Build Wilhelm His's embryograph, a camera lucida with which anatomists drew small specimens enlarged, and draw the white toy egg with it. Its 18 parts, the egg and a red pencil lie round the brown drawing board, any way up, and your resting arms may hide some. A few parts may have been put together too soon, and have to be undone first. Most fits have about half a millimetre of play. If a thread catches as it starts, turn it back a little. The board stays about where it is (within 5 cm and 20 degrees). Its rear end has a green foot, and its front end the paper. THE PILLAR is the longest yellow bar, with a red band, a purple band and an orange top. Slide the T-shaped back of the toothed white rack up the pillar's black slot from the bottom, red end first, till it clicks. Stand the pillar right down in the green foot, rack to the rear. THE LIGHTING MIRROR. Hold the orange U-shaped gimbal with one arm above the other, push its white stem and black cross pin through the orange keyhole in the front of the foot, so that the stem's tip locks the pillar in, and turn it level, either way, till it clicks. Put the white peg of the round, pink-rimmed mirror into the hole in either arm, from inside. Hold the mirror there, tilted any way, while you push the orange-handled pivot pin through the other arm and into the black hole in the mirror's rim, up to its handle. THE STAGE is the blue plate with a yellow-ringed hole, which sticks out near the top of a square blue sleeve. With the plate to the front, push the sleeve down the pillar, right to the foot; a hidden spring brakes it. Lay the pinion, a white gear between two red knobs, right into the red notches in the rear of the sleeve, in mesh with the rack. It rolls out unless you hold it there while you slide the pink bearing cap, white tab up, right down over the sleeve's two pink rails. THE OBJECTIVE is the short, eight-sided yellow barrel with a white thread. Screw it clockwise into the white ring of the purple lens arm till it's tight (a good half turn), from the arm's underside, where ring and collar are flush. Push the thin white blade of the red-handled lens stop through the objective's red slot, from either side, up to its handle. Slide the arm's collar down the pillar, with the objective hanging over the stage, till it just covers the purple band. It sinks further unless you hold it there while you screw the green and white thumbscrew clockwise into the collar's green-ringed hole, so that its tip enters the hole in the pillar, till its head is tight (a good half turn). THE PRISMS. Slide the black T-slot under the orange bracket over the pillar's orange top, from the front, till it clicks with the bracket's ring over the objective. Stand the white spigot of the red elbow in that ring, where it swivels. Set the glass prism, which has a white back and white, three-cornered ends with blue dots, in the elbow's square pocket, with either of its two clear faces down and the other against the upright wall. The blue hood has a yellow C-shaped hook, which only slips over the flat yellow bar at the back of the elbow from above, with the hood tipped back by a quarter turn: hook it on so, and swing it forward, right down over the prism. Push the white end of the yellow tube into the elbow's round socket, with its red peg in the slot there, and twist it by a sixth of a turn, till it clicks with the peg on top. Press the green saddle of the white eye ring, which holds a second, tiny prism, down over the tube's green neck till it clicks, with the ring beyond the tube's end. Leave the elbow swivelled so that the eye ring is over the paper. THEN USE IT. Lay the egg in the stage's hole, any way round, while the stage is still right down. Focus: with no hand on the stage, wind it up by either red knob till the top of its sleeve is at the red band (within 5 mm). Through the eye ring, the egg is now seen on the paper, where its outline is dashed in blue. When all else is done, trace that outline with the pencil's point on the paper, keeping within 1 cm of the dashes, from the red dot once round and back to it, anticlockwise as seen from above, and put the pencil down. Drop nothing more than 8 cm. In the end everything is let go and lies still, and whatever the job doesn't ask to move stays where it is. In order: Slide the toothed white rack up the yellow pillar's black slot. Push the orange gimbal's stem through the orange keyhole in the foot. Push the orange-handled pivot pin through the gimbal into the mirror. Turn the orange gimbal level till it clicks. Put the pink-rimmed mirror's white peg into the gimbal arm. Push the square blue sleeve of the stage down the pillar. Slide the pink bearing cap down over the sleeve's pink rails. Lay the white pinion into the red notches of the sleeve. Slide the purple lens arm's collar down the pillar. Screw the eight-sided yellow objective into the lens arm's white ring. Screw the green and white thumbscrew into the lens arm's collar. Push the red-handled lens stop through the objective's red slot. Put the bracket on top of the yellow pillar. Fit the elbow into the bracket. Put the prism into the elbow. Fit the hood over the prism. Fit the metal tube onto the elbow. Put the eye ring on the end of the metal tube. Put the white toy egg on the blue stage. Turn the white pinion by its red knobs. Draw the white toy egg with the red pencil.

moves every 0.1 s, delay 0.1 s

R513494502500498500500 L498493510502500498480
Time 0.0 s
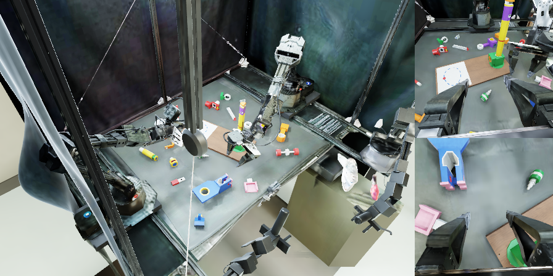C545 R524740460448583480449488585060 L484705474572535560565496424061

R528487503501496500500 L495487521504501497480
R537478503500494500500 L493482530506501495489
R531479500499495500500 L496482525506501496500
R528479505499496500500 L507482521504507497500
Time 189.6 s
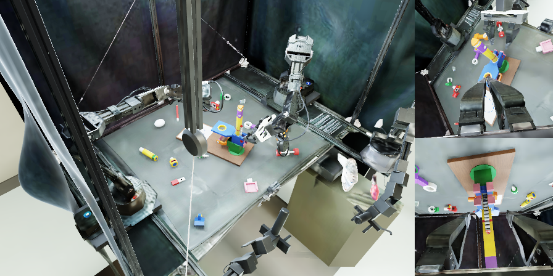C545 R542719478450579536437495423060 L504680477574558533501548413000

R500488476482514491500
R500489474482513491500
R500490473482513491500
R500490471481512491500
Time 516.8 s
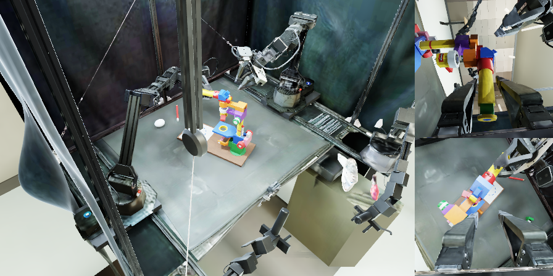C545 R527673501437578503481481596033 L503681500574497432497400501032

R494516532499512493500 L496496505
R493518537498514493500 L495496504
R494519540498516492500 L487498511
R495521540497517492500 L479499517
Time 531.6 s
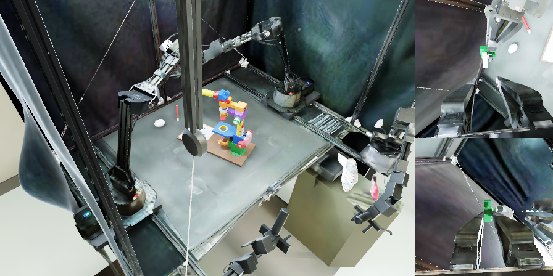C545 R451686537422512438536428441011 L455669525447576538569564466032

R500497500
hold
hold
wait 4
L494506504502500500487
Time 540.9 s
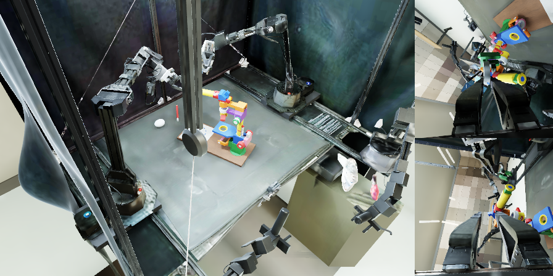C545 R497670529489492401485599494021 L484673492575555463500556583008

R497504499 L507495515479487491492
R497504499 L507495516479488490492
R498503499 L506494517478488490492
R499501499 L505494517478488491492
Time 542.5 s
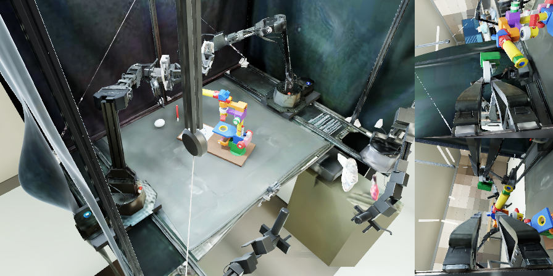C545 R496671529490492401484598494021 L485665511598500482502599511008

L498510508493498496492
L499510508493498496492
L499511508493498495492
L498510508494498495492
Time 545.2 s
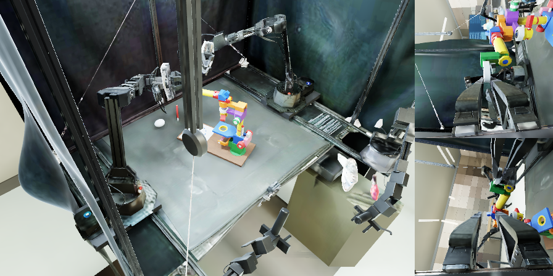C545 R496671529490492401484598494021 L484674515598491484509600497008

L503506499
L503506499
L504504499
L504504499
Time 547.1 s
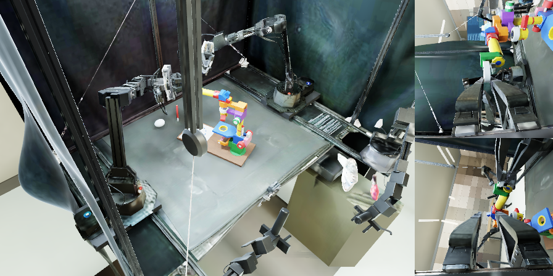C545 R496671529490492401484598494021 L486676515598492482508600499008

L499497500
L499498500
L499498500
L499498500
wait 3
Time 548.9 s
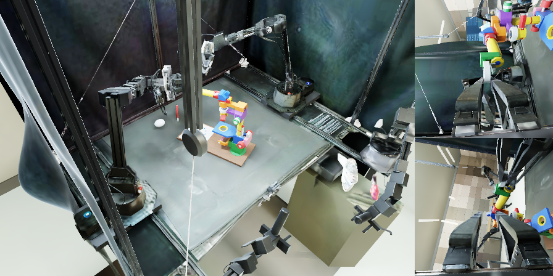C545 R496671529490492401484598494021 L486677515598493482507600500008

L502511501
L502510501
L502510501
L502510501
L502507500
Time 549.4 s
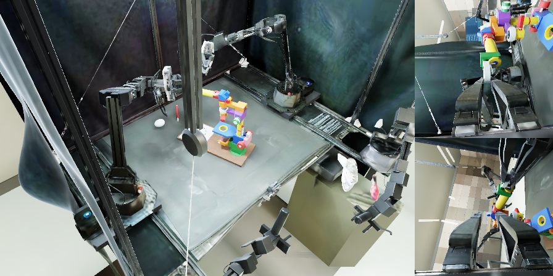C545 R496671529490492401484598494021 L486679515598494482506600499008

L501504500
L501503500
L501502500
L501502500
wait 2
R492513496506503500534 L500499499500500501514
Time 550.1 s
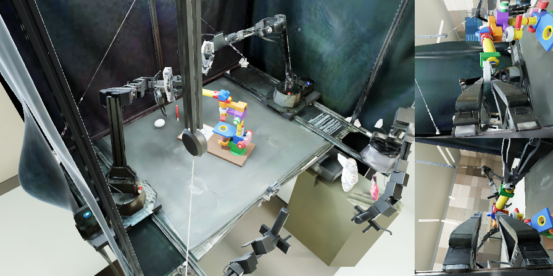C545 R496671529490492401484598494021 L486680515598494482506600498008

R485526492511505500534 L499498498500500500510
R481533491514506500521 L498497497500500500507
R480536492515506501500 L497495498
R479537493516506503500 L496495498
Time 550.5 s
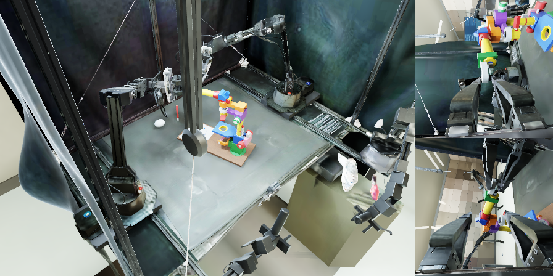C545 R492679526484504401484599507055 L486681515598495481505600498018

R481534494515505503500 L495494499501499498500
R482534497516505503500 L483494502
R481537498517504504500 L472496504
R485530500514503504500 L471496506
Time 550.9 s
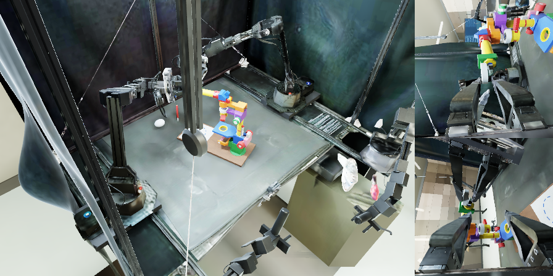C545 R485692524477522405482595526055 L485681514598494480506600498018

R485531500514503505500 L471498506501498500500
R483534502517503506500 L473498504503499502500
R486527502513503504500 L479498503503499502500
R485528503515503505500 L484500495509500506500
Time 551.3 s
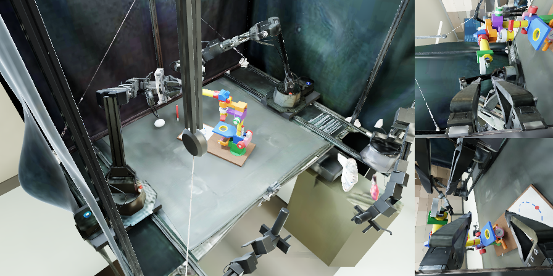C545 R480703524472537411479588543055 L476682515598496481504600498018

R482532505518502507500 L488504487514501510500
R479535507520502509500 L488505481517503513500
R478535509521502509500 L486506478517503514500
R478531510521502510500 L484507477517504514500
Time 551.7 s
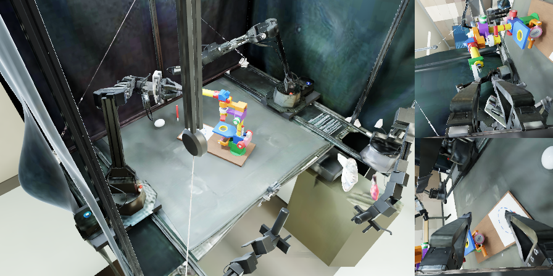C545 R475714525466552422474575561055 L473685510597511478492599514018

R478530511521502510500 L483509477516504514500
R478526511520501511500 L483509477516505514500
R477523511520500512500 L482510477516505514500
R476520512520500512500 L481511477515505514500
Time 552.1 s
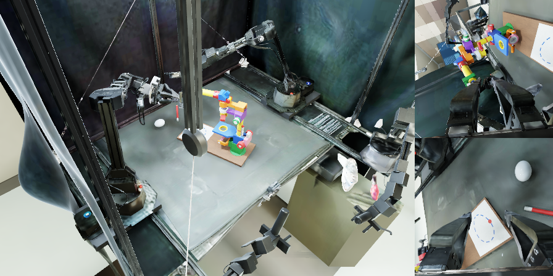C545 R468725529458565437467554577055 L469690502591532475478591535018

R475519512520500512500 L480511478515506514500
R475516511519499513500 L479511478515507515500
R474513510519499514500 L479512477515507515500
R473511508518498514500 L479512478514508514500
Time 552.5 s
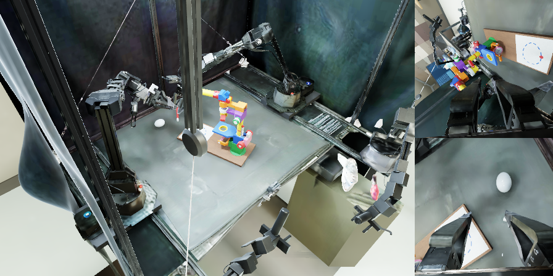C545 R460732532449571452460530587055 L464695494581552474468577555018

R472511507518498514500 L479511478514508514500
R472515503515498511500 L478511478513509514500
R470518499512498509500 L478511478513510514500
R480512499507499505500 L477512479513510514500
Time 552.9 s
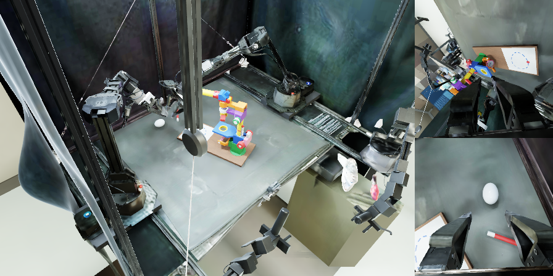C545 R451738534440572464455507589055 L457699486568570476464560571018

R489503501504499503500 L477512480513510514500
R494497502 L477511480512511514500
R496496502 L477511480511512514500
R497496502 L477510481511513514500
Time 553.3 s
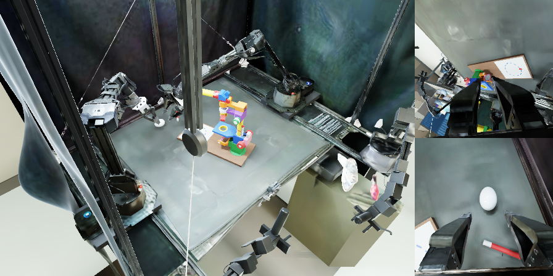C545 R448741533439572467453501588055 L449703479552583480466541584018

R497496502 L477510481511513514500
R497497501 L476510482511513514500
R498498501 L476509484510513514500
R499498501 L484506490506508510500
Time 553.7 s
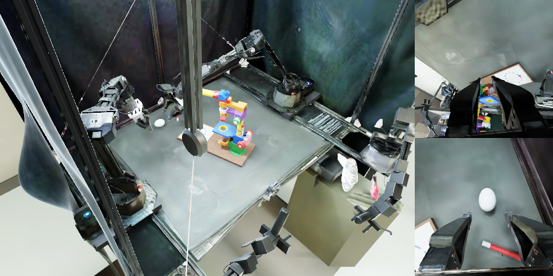C545 R447740533438572467453500588055 L441706473534593486475523594018

L485506491505508509500
L485506490505509509500
L485505491506509509500
L490504494503505506500
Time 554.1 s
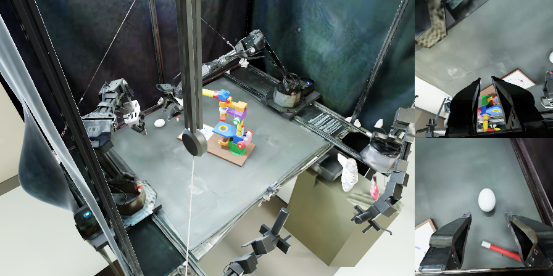C545 R447740533438571467453500588055 L436707470522597491484513598018

L491504495502504505500
L490504495502505505500
L490504495502505505500
L490504495502505505500
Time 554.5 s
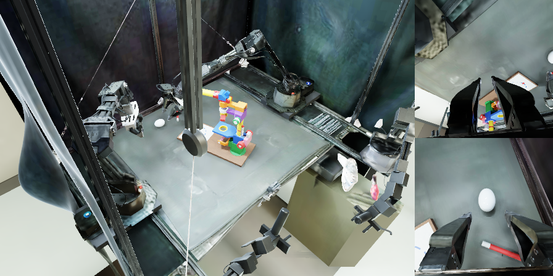C545 R447740533438571467453500588055 L433708468516599494489508599018

L491504495502505505500
L491503495502505505500
L493503496501503503500
L496503498
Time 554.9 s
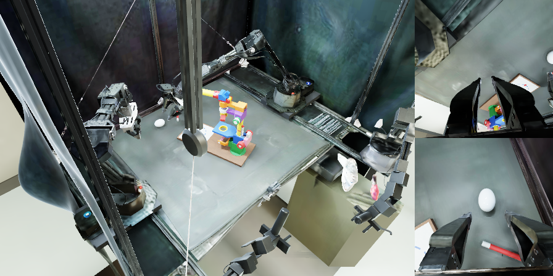C545 R447740533438571467453500588055 L431709467511599497494504600018

L497503499
L497503499
L497502499
L497502499
L497502500
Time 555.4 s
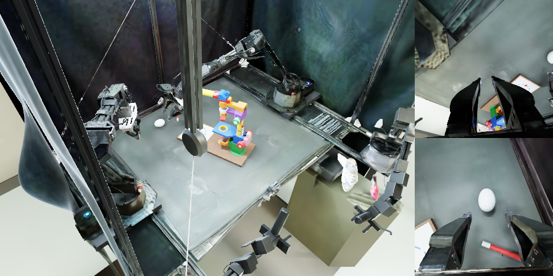C545 R447740533438571467453500588055 L431709466510599497495504600018

L498501500
hold
hold
R494505496500503500500
R489509492500505500500
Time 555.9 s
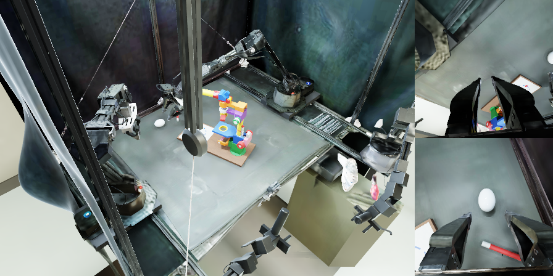C545 R447740534438571468454500589055 L430709466510599497495504600018

R490510491
R492512490
R491513493
R494512496
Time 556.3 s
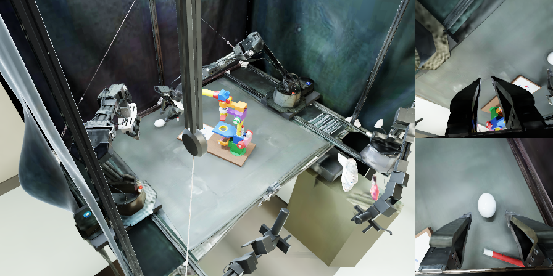C545 R444743532437571470458500591055 L430709466510599496495504600018

R494511496
R494510495
R493510495
R496508494
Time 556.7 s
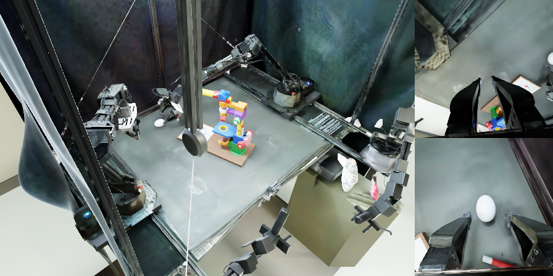C545 R442745531436571470458500591055 L430709466510599496495504600018

R496507494
R495509495
R494510495
R494509495
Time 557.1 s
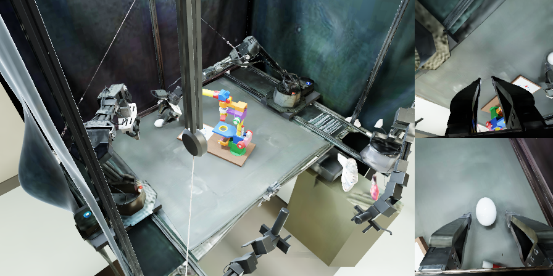C545 R440747531436571470458500591055 L430709466510599496495504600018

R497507496
R499504496
R500505496
R500505496
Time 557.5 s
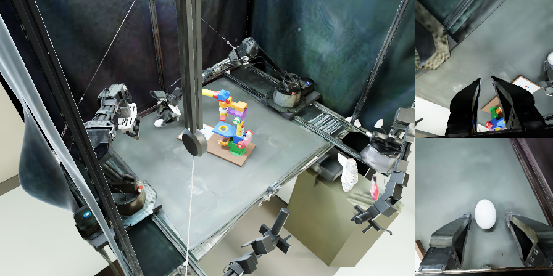C545 R439748530436571471458500591055 L430709466510599496495504600018

R500505496
R501503497
hold
hold
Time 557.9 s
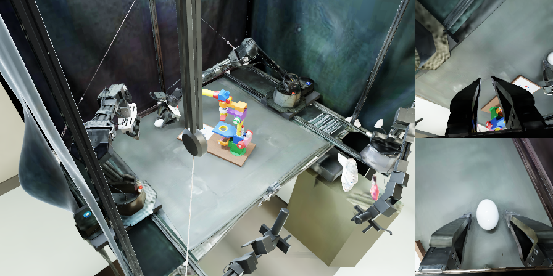C545 R439749530437572470457500590055 L430709466510599496495504600018

hold
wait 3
R499500500499500500460
R499500500500500500460
R500501501500500500460
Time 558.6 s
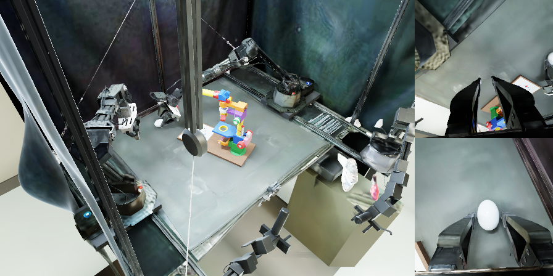C545 R439749529437571470457501591038 L430709466510599496495504600018

R500501501500500500466
R500501501500500500466
R500500501500500500466
hold
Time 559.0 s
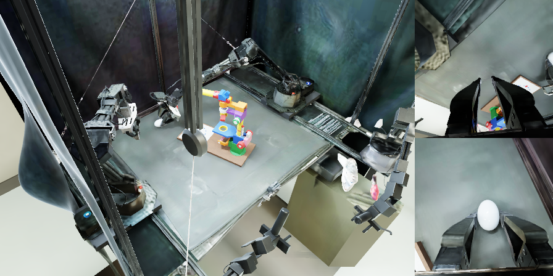C545 R439749529437571470457501590035 L430709466510599496495504600018

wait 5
R501488501
R502475502500500499490
R510459500498498499490
R515444502497496502490
R531445502494495503490
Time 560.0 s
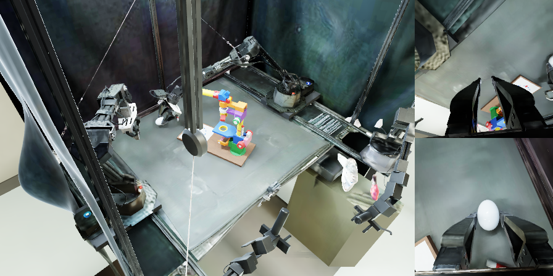C545 R441743528439573468455502589035 L430709466510599496495504600018

R544454502493494504490
R546465502492495503490
R542470502492497503490
R539475502493498503490
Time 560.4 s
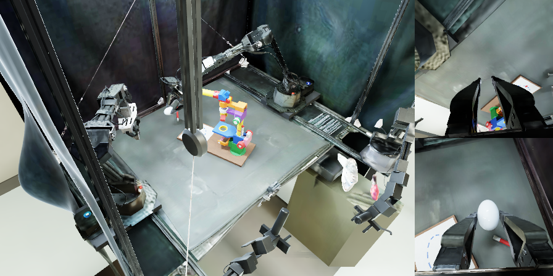C545 R455728528439567458447505585035 L430709466510599496495504600018

R539478502493498504490
R540480501494498505490
R541481501494498504490
R527489501495500502490
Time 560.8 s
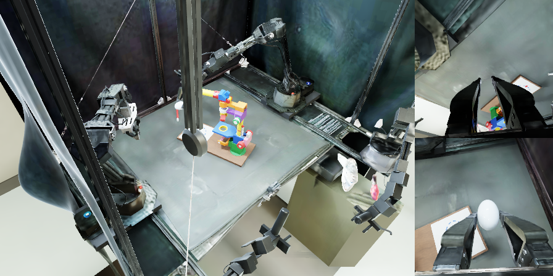C545 R468719528437560451443506582035 L430709466510599496495504600018

R528492497495499502490
R534495494496497503490
R541493492496496504490
R530496492496497502490
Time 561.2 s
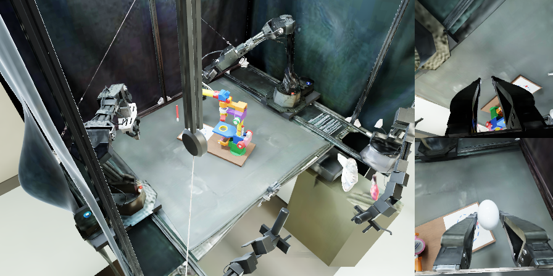C545 R478715527435554447440506580035 L430709466510599496495504600018

R531500488496496501490
R536502483496494502490
R542502479496492503490
R531503483497494502490
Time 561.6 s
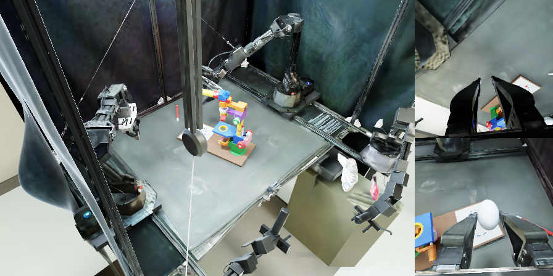C545 R488713524435549442435505576035 L430709466510599496495504600018

R530505481497493501490
R533507478496491501490
R538508473496489501490
R529507479497491500490
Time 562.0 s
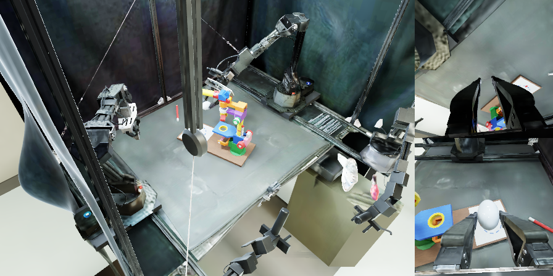C545 R498713517438544435428503570035 L430709466510599496495504600018

R528508479497491500490
R532509476497490500490
R537509471497488500490
R528507479498491500490
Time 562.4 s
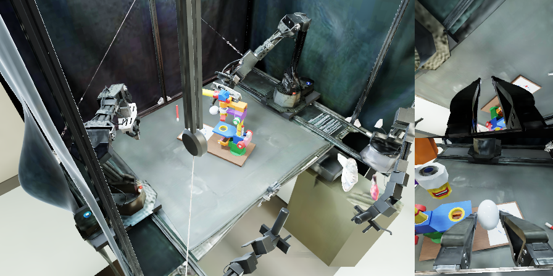C545 R507714510445541427421502561035 L430709466510599496495504600018

R523508479498492500490
R521510478498493500490
R521511475498493500490
R519512478498494499490
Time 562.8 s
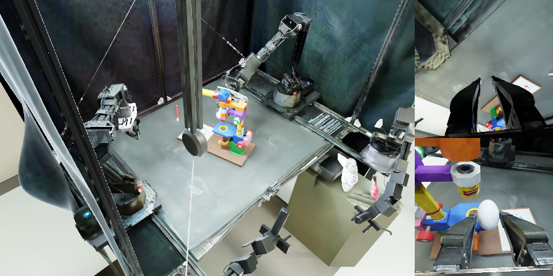C545 R514714502450537422416500554035 L430709466510599496495504600018

R514512487499496497490
R507511490499498497490
R502511491500499497490
R500510489500499497490
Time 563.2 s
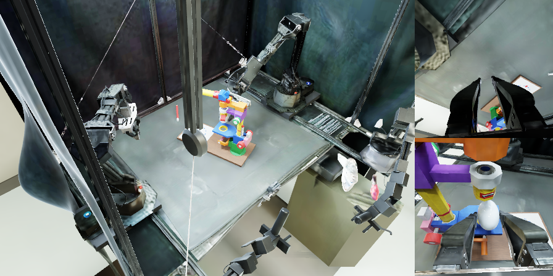C545 R517715498453536420414500551035 L430709466510599496495504600018

R498507489
R497506491
R497506491
R497505490
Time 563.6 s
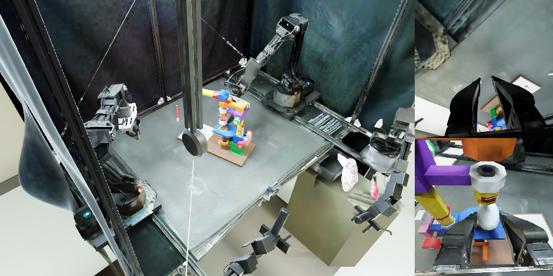C545 R515716495453537420414501551035 L430709466510599496495504600018

R498504491
R500505495
R501505496
R501506497
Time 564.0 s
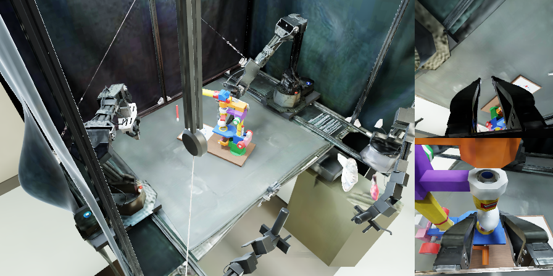C545 R514716494453537420414500551035 L430709466510599496495504600018

R501505497
R502505497
R502502498
R501501498
R501501499
